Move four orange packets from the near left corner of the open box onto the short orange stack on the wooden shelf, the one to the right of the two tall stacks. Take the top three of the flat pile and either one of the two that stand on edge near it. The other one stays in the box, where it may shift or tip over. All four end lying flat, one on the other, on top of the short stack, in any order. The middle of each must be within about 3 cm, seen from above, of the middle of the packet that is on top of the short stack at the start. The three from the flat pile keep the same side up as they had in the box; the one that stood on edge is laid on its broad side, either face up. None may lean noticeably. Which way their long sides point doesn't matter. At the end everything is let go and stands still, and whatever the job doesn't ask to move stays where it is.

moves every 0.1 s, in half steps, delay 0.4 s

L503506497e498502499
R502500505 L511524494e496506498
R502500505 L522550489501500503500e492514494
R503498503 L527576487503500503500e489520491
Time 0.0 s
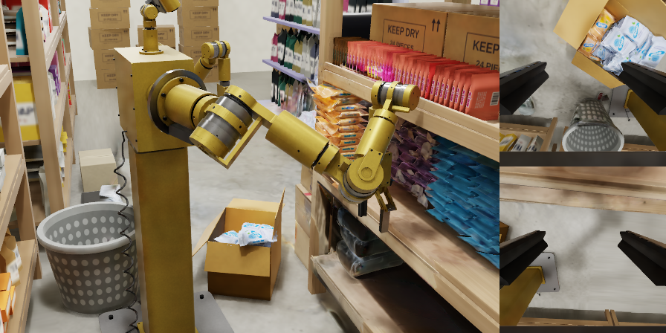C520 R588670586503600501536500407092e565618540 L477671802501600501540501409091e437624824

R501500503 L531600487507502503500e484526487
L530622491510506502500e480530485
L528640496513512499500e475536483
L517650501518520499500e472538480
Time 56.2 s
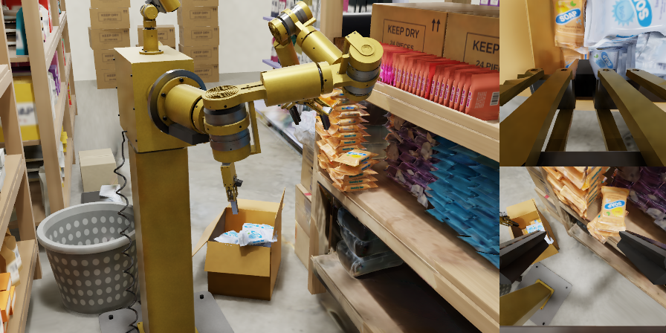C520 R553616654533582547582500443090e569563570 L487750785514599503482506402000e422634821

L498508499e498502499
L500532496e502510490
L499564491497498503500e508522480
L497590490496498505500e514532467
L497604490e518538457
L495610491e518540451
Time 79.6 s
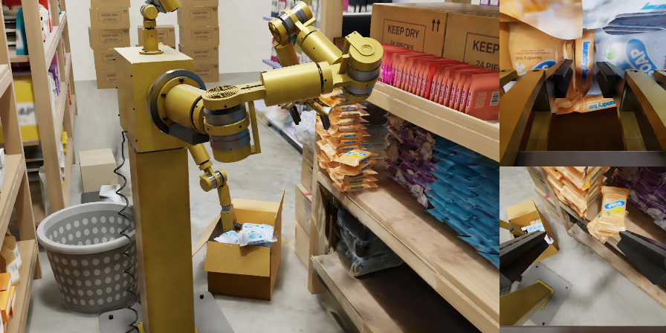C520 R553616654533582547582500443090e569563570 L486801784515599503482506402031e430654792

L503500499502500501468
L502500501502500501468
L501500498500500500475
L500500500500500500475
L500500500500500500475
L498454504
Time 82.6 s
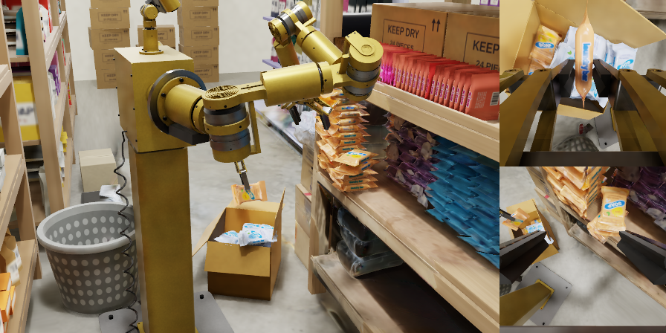C520 R553616654533582547582500443090e569563570 L500714769529593476517470406023e415627828

L515488478492490499490
L515488478493490497490e495522487
L514490476491492496490e491524485
L511492472488490497490
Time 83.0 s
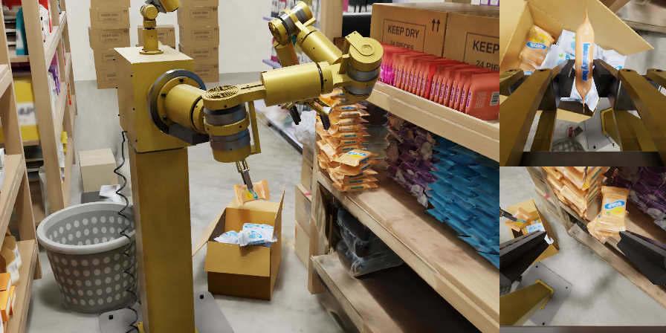C520 R553616654533582547582500443090e569563570 L502712765532591472522464409023e414628827

L511492479492492499490
L510492480492494499490
L515490478491492496490
L514490477491490496490
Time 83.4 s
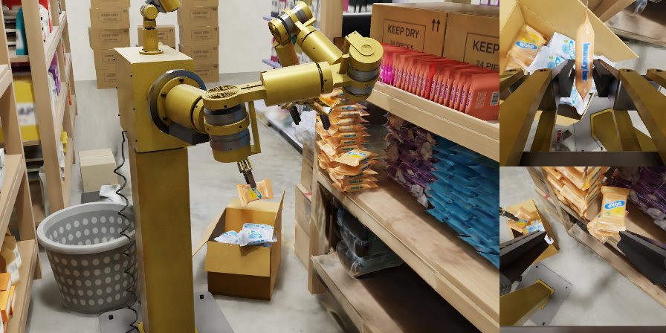C520 R553616654533582547582500443090e569563570 L506710760536588469528458414023e414631825

L513492475492490499490
L514492476492492499490e498526480
L514490477493494497490e495524481
L513492475490492498490
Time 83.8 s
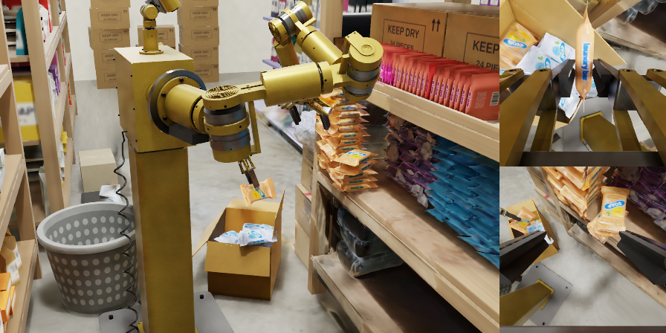C520 R553616654533582547582500443090e569563570 L508708756540585466533452419023e413634824

L513494475490492498490
L514492476490490498490
L514492476490490498490
L513492473491492496490
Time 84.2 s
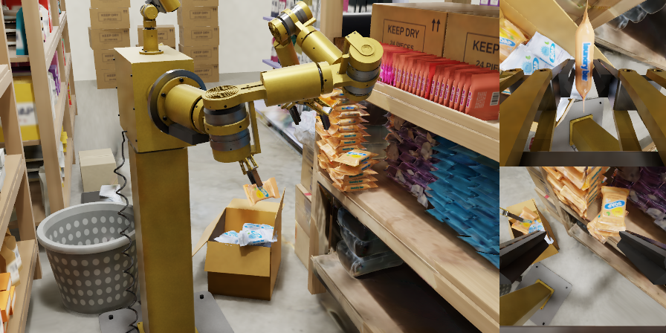C520 R553616654533582547582500443090e569563570 L511706752543582463536447424023e413638820

L512492477493492497490
L511494479492492499490
L513492475490492498490
L514494476490492498490e494526472
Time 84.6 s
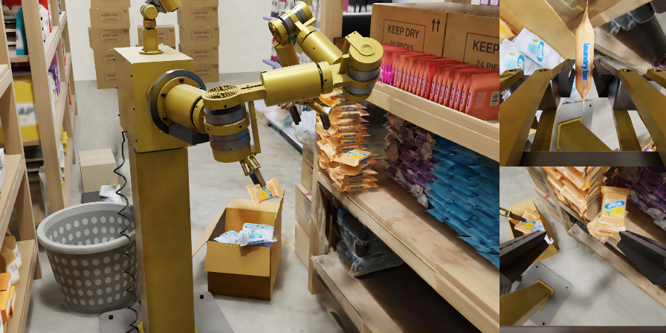C520 R553616654533582547582500443090e569563570 L515704747547579461541441430023e412641818

L513494475492492499490e494528467
L513492473490492498490
L513492475491492496490
L506498485496494498490
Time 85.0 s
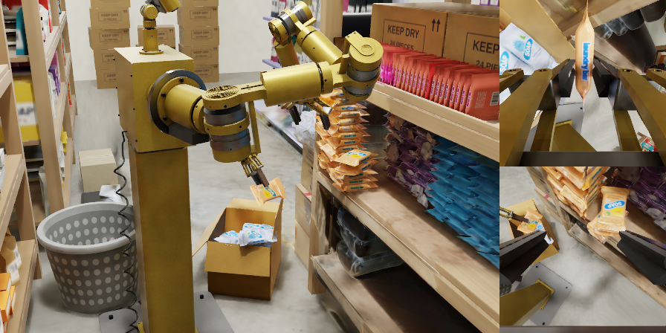C520 R553616654533582547582500443090e569563570 L518703742551575459544436437024e411644814

L503500486
L509496484497498501490
L511494483
L511492485496498498490
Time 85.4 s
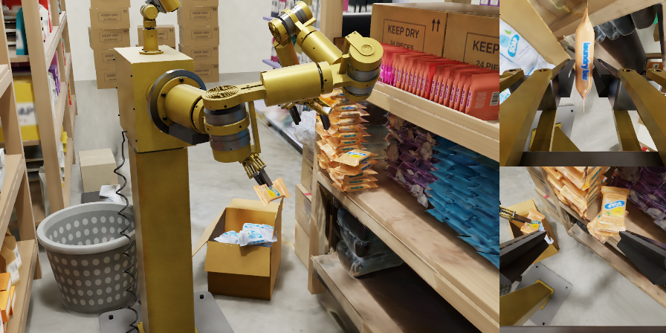C520 R553616654533582547582500443090e569563570 L520701738555572458546432443024e410649809

L510494487
L506498490
L506496490
L506496492498498499490e501512483
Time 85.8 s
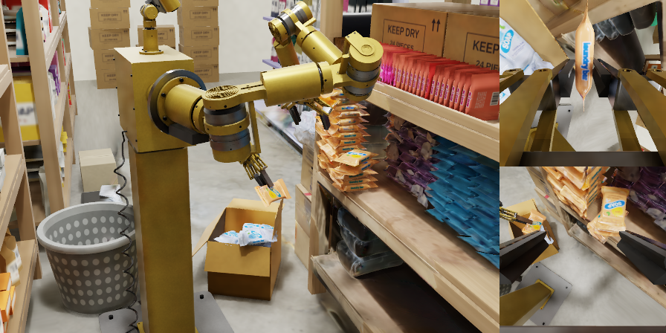C520 R553616654533582547582500443090e569563570 L521701735555572458547431445024e411650807

L506496492e497512481
L504498491
L504498491
L505498493498498499490
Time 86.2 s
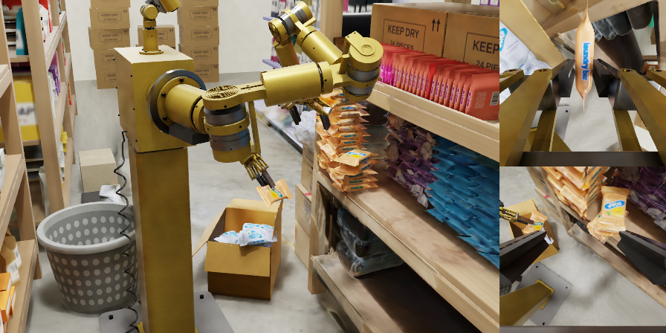C520 R553616654533582547582500443090e569563570 L523700733556571458547430446024e413651805

L504498495
L502498494
L504498495
L504498495
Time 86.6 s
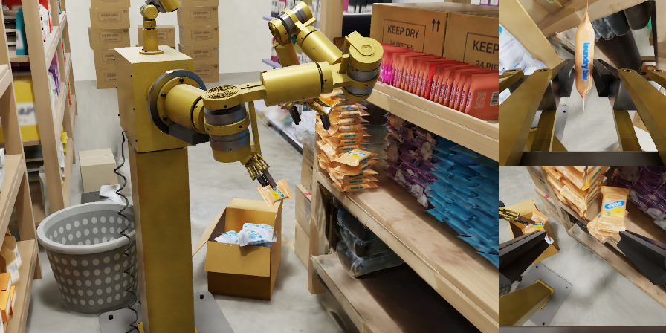C520 R553616654533582547582500443090e569563570 L524700732557571458548430447024e413653802

L502498496
L502498496
L503498497498498499490
L504498495e497508486
